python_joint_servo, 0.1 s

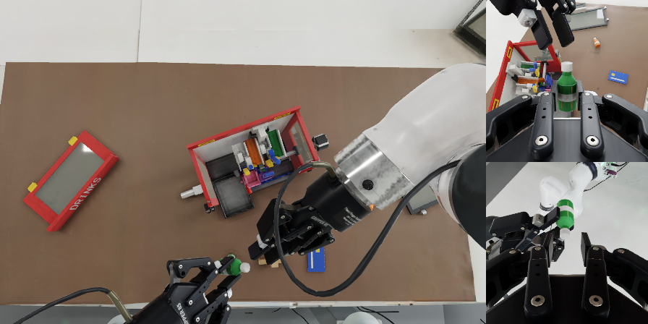R joints 29 3 -12 -88 60 70 33, 372 -20 470, -58 67 -45, -34 -71 -62, 35. L joints -49 -41 0 -136 -14 141 35, 341 34 442, 39 -62 -68, -91 -36 -19, 25. Camera 451 20 890, 14 -2 -99, 0 -100 2
right.servo_j([0.503, 0.047, -0.207, -1.544, 1.054, 1.215, 0.580])
right.gripper.move(0.035)
left.servo_j([-0.847, -0.711, -0.003, -2.369, -0.244, 2.464, 0.606])
left.gripper.move(0.025)

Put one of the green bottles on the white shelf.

right.servo_j([0.504, 0.025, -0.207, -1.578, 1.064, 1.235, 0.580])
right.gripper.move(0.034)
left.servo_j([-0.834, -0.752, -0.023, -2.419, -0.235, 2.487, 0.589])
left.gripper.move(0.000)
